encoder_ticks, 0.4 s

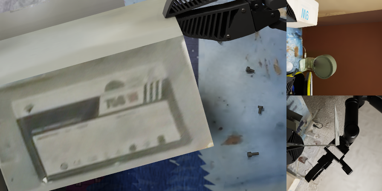R joints -82 -24 157 -58 -31 -89 -16, 326 -35 213, -18 98 -1, 88 17 44, 2. L joints 21 10 4 -137 9 38 -5, 471 223 213, 95 -16 -28, -17 -99 0, 94. Camera 152 -18 854, 18 3 -98, -8 -100 -4
1110,1769,3836,1385,1699,1035,1867,2,2282,2166,2091,491,2155,2478,1988,94

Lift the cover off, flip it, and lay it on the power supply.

989,1639,3856,948,922,1460,2643,0,2282,2166,2091,491,2155,2478,1988,94
